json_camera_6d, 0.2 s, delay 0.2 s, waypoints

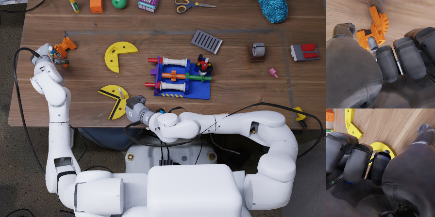R -86 -11 1273, 27 -41 87, 92 37 -11, 71, tips -66 -128 232, -65 -212 231, -25 -142 130, -7 -151 124, 12 -154 121. L -420 -208 1270, 20 17 96, -81 -53 26, 31, tips -54 145 227, -54 185 227, -20 146 129, -1 148 123, 18 153 118. Camera 1279, 0 -29 -96
{"right": {"position": [-0.086, -0.011, 1.273], "rotation": [0.279, -0.831, -0.482, 0.922, 0.372, -0.107], "gripper": 0.071, "thumb": [-0.066, -0.128, 0.232], "index": [-0.065, -0.212, 0.231], "middle": [-0.025, -0.142, 0.130], "ring": [-0.007, -0.151, 0.124], "little": [0.012, -0.154, 0.121]}, "left": {"position": [-0.420, -0.208, 1.270], "rotation": [-0.558, 0.829, -0.033, -0.805, -0.531, 0.264], "gripper": 0.031, "thumb": [-0.054, 0.145, 0.227], "index": [-0.054, 0.185, 0.227], "middle": [-0.020, 0.146, 0.129], "ring": [-0.001, 0.148, 0.123], "little": [0.018, 0.153, 0.118]}}

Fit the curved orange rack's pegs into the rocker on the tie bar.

{"right": {"position": [-0.086, -0.011, 1.273], "rotation": [0.271, -0.832, -0.484, 0.923, 0.367, -0.114], "gripper": 0.074, "thumb": [-0.066, -0.128, 0.232], "index": [-0.065, -0.211, 0.231], "middle": [-0.025, -0.142, 0.130], "ring": [-0.007, -0.150, 0.124], "little": [0.012, -0.154, 0.121]}, "left": {"position": [-0.445, -0.244, 1.285], "rotation": [-0.485, 0.867, -0.114, -0.850, -0.436, 0.294], "gripper": 0.039, "thumb": [-0.055, 0.142, 0.227], "index": [-0.055, 0.188, 0.228], "middle": [-0.020, 0.146, 0.129], "ring": [-0.001, 0.148, 0.123], "little": [0.018, 0.153, 0.118]}}
